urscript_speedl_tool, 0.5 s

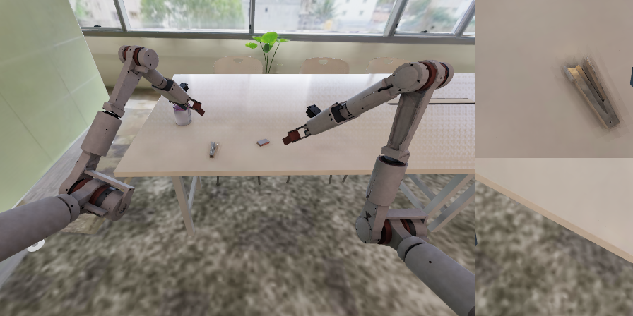R 176 353 520, -33 76 56, 86 0 50, 78. L -168 376 740, 34 77 55, 85 0 -53, 78. Base. Head 0 40. Camera 569, 0 64 77, 100 0 0

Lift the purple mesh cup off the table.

speedl(in_tool([0.000, 0.000, 0.000, 0.00, 0.00, 0.00]), a=5) # right
rq_move(0) # right
speedl(in_tool([0.000, 0.000, 0.000, 0.00, 0.00, 0.00]), a=5) # left
rq_move(0) # left
set_base([0.048, 0.007, 0.029])
set_head([0.00, 0.00])
